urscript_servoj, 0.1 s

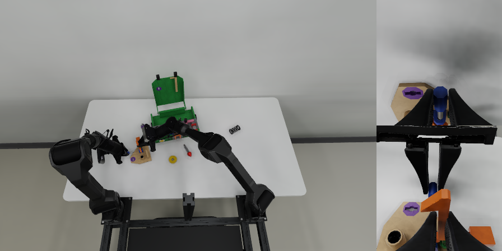R joints 46 151 -118 73 52 -108, 299 229 72, -23 84 -49, 96 29 4, 7. L joints 16 102 -40 -36 36 -60, 265 305 37, 10 -33 -94, 96 29 0, 12. Camera -126 -9 991, 50 -1 -87, -2 -100 1
servoj([0.7958, 2.6423, -2.0528, 1.2756, 0.9052, -1.8794]) # right
rq_move(236) # right
servoj([0.2755, 1.7781, -0.6922, -0.6329, 0.6261, -1.0501]) # left
rq_move(225) # left

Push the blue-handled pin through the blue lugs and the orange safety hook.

servoj([0.7976, 2.6595, -2.0570, 1.2751, 0.9033, -1.8798]) # right
rq_move(255) # right
rq_move(255) # left
